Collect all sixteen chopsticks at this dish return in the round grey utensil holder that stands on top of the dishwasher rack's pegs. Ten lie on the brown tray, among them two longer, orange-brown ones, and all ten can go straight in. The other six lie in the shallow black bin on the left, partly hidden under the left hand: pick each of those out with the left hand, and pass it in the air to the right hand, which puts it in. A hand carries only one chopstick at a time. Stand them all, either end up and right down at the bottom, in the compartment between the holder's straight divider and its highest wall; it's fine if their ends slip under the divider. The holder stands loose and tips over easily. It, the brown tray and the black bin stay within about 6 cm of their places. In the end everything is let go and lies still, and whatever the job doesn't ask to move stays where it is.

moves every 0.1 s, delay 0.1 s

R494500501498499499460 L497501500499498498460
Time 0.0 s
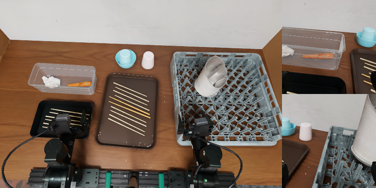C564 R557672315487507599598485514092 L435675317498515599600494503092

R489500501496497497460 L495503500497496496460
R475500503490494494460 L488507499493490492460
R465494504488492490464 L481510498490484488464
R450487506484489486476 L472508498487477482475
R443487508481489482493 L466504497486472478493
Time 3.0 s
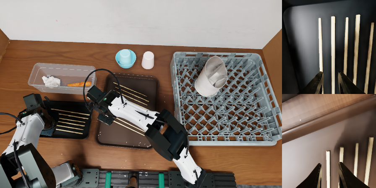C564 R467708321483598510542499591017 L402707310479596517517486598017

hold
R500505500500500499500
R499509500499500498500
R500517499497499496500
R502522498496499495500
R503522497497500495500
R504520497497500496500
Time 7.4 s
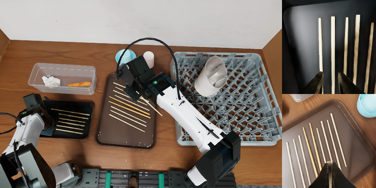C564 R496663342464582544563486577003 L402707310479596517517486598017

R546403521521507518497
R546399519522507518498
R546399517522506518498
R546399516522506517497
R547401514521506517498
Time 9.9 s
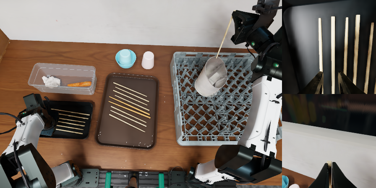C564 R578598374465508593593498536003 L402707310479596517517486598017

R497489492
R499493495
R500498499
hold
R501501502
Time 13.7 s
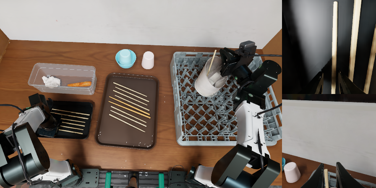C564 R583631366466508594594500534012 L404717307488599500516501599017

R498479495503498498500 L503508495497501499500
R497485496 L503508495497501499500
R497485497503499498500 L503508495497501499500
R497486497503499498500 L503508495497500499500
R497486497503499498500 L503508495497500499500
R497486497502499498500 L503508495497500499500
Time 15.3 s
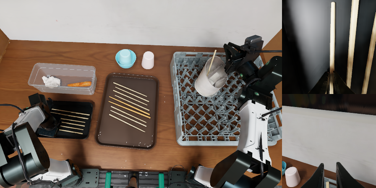C564 R582624365465506593593496535012 L403717307488599501516501599004

R489500497 L501496496502500501500
R483500495501497501500 L499479502508500505500
R478503494500496502500 L496463507515500509497
R472508492499495503500 L495440517525502513497
R469512491498495504500 L497430520530505515497
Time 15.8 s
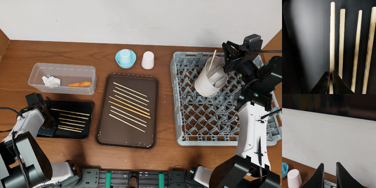C564 R578621363462503593592494538012 L402709310482598512516491598004

R465513490498494504500 L520441521528517511497
R462513489498494505500 L542457521523528507497
R461516487498494505518 L560472522518538504497
R460519487497494505518 L566476523517542504497
R462522487497494505508 L568476523519544505497
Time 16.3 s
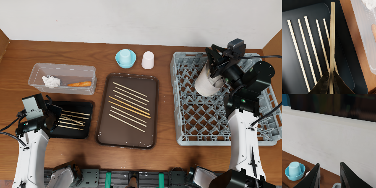C564 R562621358452501587587494548025 L413687319479583551542460582004

R463524488497495505500 L569477522520544505497
R465527487497495505500 L570478520520543506497
R465528487497495505500 L571479519521543506497
R466530487496495505500 L572479517523542507497
R467532487496495505500 L572480516524541507497
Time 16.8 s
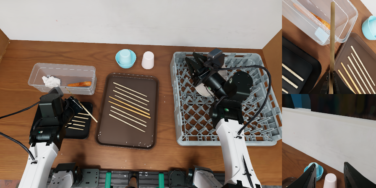C564 R545626351441497581581494559029 L439676331510562578578446533004

R468532487496495505500 L572482514525539507497
R468533487496495505500 L571485513525538508497
R467533487495495505500 L570490511526536508497
R467533487495496505500 L570490511527536508497
R468531490495497504500 L570492509528534508497
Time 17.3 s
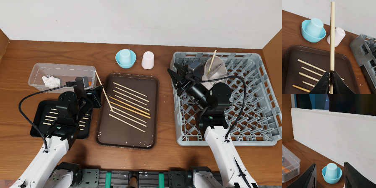C564 R530634344431494573573496568029 L467665342546528584582452471004

R470529494495497504500 L570493508530533507497
R473526501495499503500 L569492507531532506497
R475527508494500502500 L567491508531531506497
R479527514493502502500 L560485508530527505497
R482523516493503501500 L553483505529524504497
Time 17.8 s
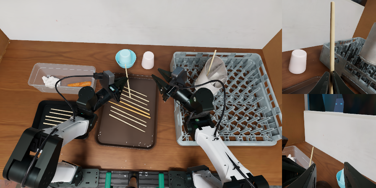C564 R516638341426490566567496574029 L493661350575499566564477426004

R486516516494503501500 L539486500522519504497
R489508516497503501500 L528489497516514503497
R493504514498503501500 L517490494511509502497
R495505511498503501500 L511491493508506501497
R497506508498503501500 L508493494506504501497
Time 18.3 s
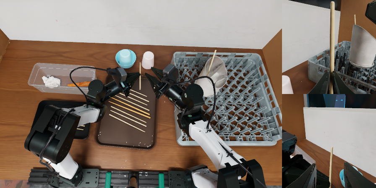C564 R511641345426493567567499574029 L505659353586489550550494413004

R498506506498503501500 L507492495505504501497
R498506506498502501500 L506493495505503501497
R498506505 L506493496505503501497
R498506505 L505494496504502500497
R499505504 L503495498503501500497
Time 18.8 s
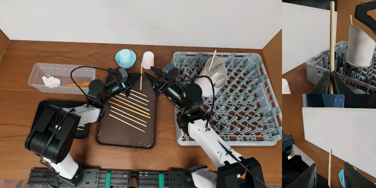C564 R511641346427493567568499574029 L506658352587488547547497412004

R500503503 L501498499
hold
hold
hold
hold
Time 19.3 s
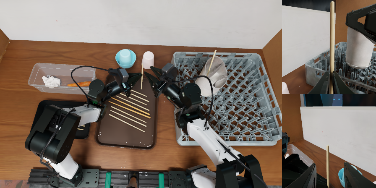C564 R511642347428494569569501573029 L507657351588487546547499412004

R496500502
R493499505
R489498510
R486497514
R487497513
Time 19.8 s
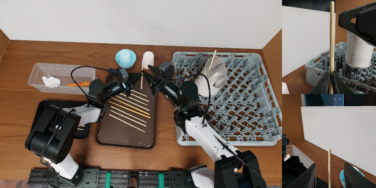C564 R508642349427494568568501573029 L507657351588487546547499412004

R490497510
R496498506
R499499503
R501500502
hold
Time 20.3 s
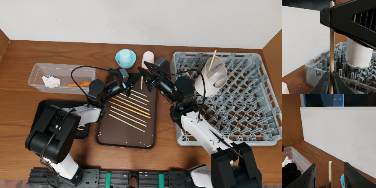C564 R504642352427494568568501573029 L507657351588487546547499412004

hold
hold
hold
hold
R500500500500501499470
R500501500500501499470
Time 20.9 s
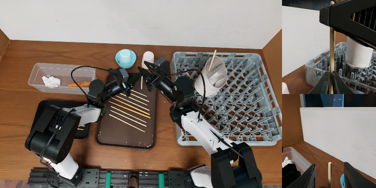C564 R504641352427493568568501573019 L507657351588487546547499412004

R500501500500500500491
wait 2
R500501500500500500496
L500500500500500500515
L500500500500500500515
L500500500500500500510
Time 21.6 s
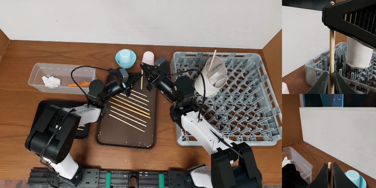C564 R504641353428493569569501573005 L507657351588487546547499412012

hold
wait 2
R502498500 L495501497
R504495500500501500496 L490501494
R509488500499502499496 L476506487497499500500
R514481501499503499496 L462510480494497501500
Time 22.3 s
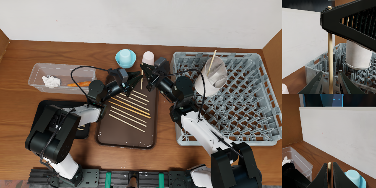C564 R504643353428495569569502573005 L506657351588487546547500412017

R523463500502505500496 L449510478484489500500
R531449500505507500496 L446509477477483500500
R536441499505508499496 L444510479471477499500
R539438499504508499496 L441510484471473498500
R541436499504508498496 L438512486471470497500
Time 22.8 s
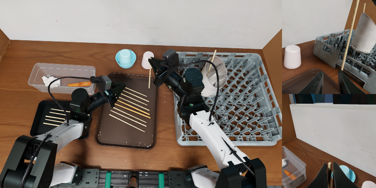C564 R514633355434501575575504566005 L486664342578507562561476425017

R541436498504508498496 L436515487471468497500
R540436496504507498496 L436517487472467497500
R538438495504507497496 L436519488472466497500
R539439495503506497495 L436517489474465497500
R539440496503506497496 L436511491476464497500
